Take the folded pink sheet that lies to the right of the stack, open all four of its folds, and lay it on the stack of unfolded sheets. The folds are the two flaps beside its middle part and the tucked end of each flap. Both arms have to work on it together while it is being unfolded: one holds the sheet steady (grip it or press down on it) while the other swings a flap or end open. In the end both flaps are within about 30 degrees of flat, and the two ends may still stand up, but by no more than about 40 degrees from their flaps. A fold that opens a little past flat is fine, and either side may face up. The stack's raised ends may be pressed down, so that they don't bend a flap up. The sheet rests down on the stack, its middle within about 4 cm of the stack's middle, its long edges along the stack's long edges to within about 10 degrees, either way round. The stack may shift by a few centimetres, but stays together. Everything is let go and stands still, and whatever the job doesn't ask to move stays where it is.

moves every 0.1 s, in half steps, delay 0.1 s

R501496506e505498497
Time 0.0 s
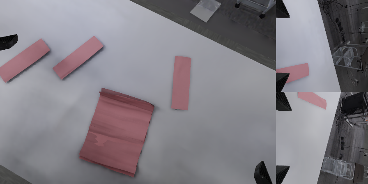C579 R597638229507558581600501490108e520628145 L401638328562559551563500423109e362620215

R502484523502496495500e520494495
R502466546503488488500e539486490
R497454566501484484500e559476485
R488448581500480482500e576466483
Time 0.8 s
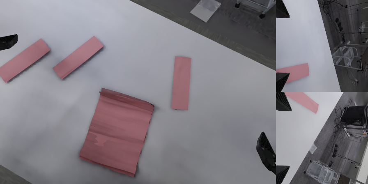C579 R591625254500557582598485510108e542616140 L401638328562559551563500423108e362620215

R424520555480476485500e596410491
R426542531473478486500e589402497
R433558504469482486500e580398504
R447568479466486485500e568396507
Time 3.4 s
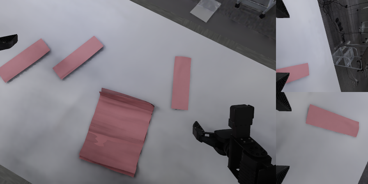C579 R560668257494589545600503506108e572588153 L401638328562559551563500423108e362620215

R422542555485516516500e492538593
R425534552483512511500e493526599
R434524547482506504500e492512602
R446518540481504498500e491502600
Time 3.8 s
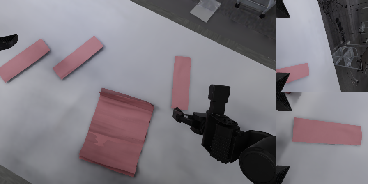C579 R543677266490593534599513493108e570595173 L401638328562559551563500423108e362620215

R458512533480502492500e490492598
R473506527479500488500e487484593
R488498521481500485500e487478584
R500494518485500483500e489474570
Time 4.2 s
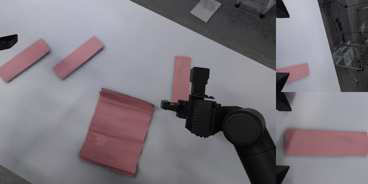C579 R537679270496598521599506491108e568593188 L401638328562559551563500423108e362620215

R506492513487498486500e491476555
R510492511490498489500e491480542
R509494509496500491500e494488525
R500498504e496496511
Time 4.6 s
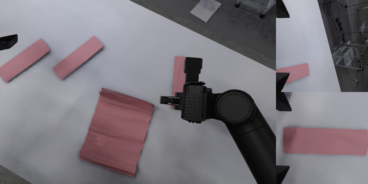C579 R539678272506599513599495491108e567589198 L401638328562559551563500423108e362620215

R496500502
hold
R496498502
R496498502
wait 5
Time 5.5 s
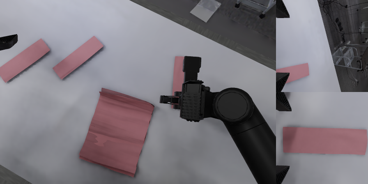C579 R539678272507599513599494491108e567589199 L401638328562559551563500423108e362620215

R499504498496500502472
R498506496493500503472
R499510494491500504476
R499510494491500504489
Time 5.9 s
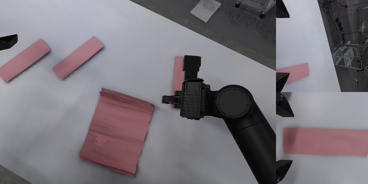C579 R538678272505599510600496491086e566589201 L401638328562559551563500423108e362620215

R499510494491500504500
R499510494491500504500
R499510494493500503500
R499510494493500503500
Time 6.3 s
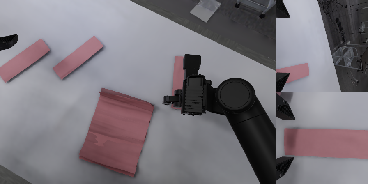C579 R537680271502600504600498491080e564589204 L401638328562559551563500423108e362620215

R499508494493500503500
R501508497
R502510499
R503510496
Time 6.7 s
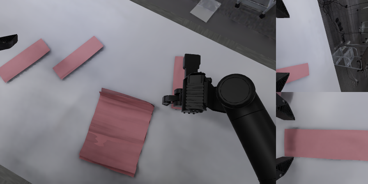C579 R537681270500600501600500491080e563589206 L401638328562559551563500423108e362620215

R502510495
R502514495
R500512496
R500510496
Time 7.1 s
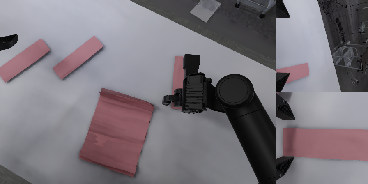C579 R537683270500600501600500492080e563589206 L401638328562559551563500423108e362620215

R500510496
R502512495
R502512495
R500512496
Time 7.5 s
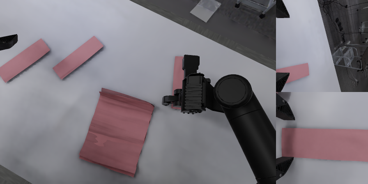C579 R537684270500600501600500492080e562590206 L401638328562559551563500423108e362620215

R500512496
R500512496
R503512496
R500512496
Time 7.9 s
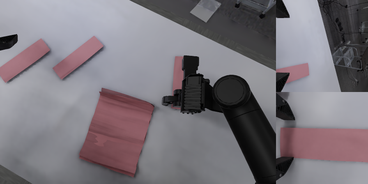C579 R537685270500600501600500492080e562590206 L401638328562559551563500423108e362620215

R502512495
R500512496
R502512495
R500500500
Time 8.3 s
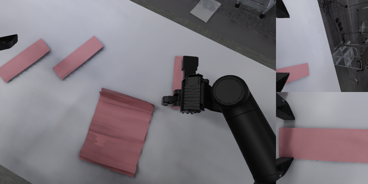C579 R537686271500600501600500492081e562590206 L401638328562559551563500423108e362620215

hold
hold
hold
hold
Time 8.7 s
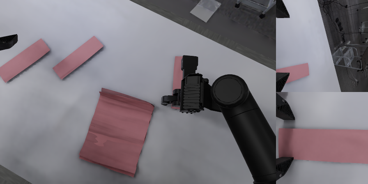C579 R537686271500600501600500492081e561590207 L401638328562559551563500423108e362621215

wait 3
R500500500500500500491 L529500491501504497460
R500498500500500500491 L558500483499508494460
R500498500500500500493 L560500482499508494460
R499500498500500500483 L558498483501506493460
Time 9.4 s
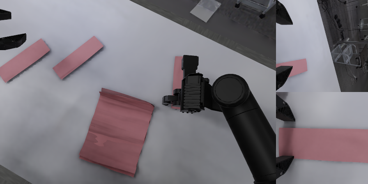C579 R537686271500600501600500492075e561590207 L408638326565558549561498421080e363621215

R499500498500500500485 L566498479500508491460
R499500498500500500488 L557498481499508494460
R500502496498502501494 L557498484499508494460
R500500496498502501494 L566498479500508491465
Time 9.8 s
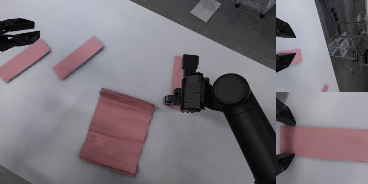C579 R537685271500600501600500492066e562590207 L419638322570555546557496418029e366623214

R501500497500500500494 L554498483501506493477
R502486499510500502504 L554498483499506494491
R500472500519500502500 L564496480500508491500e506504499
R501478497514500502500 L549496483501508493500e500500500
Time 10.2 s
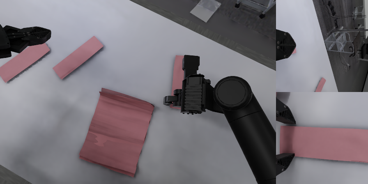C579 R537683271500600505600501491066e564590204 L430638319575551542553493415000e369625213

R491474504521500503500 L548502479500508496500
R486464513532500507500 L560502477499510494500
R491474504522500505500 L547498482499508494500
R488474508524500504500 L548496484501506493500
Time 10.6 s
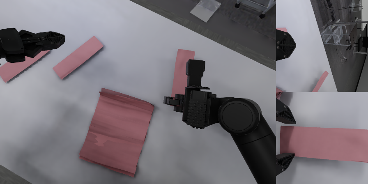C579 R536677273497598521600505492066e569589193 L441638315579548538547490412000e371626213

R480462519533500504500 L559498480500508491500
R476456518537500507500 L572498474499512489500e504502505
R473456518537498507500 L570496475499512489500e500500509
R472456520538498506500 L566500475498512492500
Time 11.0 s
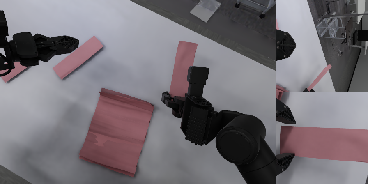C579 R532669277495590543599509493066e572589182 L452637310584543533541488410000e373627213

R470456521538500506500 L565500478500510491500
R468458520537500507500 L563498478500510491500
R466460521537500507500 L562500477500510491500
R467458523537500507500 L559498480500510491500e503502514
